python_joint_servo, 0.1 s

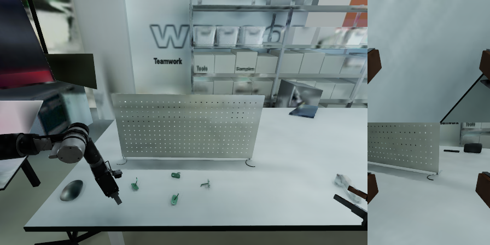R joints 62 -13 -75 -117 55 -3 18, 513 -528 166, 91 41 -6, 41 -91 -1, 74. L joints -9 66 6 -97 -94 75 -18, 611 245 76, 12 -17 -98, -82 -58 0, 74. Torso joints 474. Base. Camera 122 -2 606, 90 -2 -43, -2 -100 1
right.servo_j([1.083, -0.229, -1.304, -2.050, 0.966, -0.052, 0.322])
right.gripper.move(0.074)
left.servo_j([-0.152, 1.150, 0.110, -1.695, -1.635, 1.309, -0.319])
left.gripper.move(0.074)
torso.move(0.474)
base.move(0.000, 0.000, 0.000)

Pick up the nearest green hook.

base.move(0.010, -0.001, 0.000)
